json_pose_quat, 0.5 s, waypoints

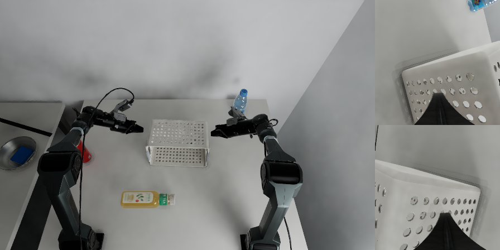R 423 -170 122, 21 73 -65, 21 -69 -70, 0. L 436 154 127, 19 -76 -62, -24 -65 72, 0. Camera -99 -42 959, 56 -1 -83, 0 -100 2
{"right": {"position": [0.423, -0.170, 0.122], "rotation": [0.392, -0.907, -0.057, -0.141], "gripper": 0.000}, "left": {"position": [0.436, 0.154, 0.127], "rotation": [0.412, 0.898, -0.072, 0.139], "gripper": 0.000}}

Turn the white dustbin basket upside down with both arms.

{"right": {"position": [0.417, -0.163, 0.127], "rotation": [0.407, -0.902, -0.064, -0.132]}, "left": {"position": [0.423, 0.144, 0.128], "rotation": [0.447, 0.885, -0.068, 0.109]}}
